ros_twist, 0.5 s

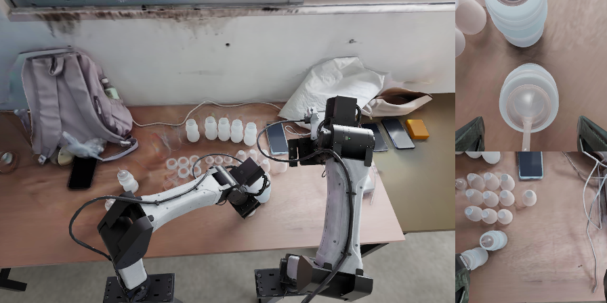R 267 -276 325, 48 -2 -88, 0 -100 2, 98. L 230 -107 114, 19 -28 -94, -83 -56 0, 67. Camera -116 -43 933, 55 -2 -83, -5 -100 -1

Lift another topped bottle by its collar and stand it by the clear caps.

right_twist: {linear: {x: 0.000, y: 0.000, z: 0.000}, angular: {x: 0.00, y: 0.00, z: 0.00}}
right_gripper: {position: 0.098}
left_twist: {linear: {x: 0.019, y: 0.129, z: 0.045}, angular: {x: -0.02, y: 0.00, z: 0.25}}
left_gripper: {position: 0.068}
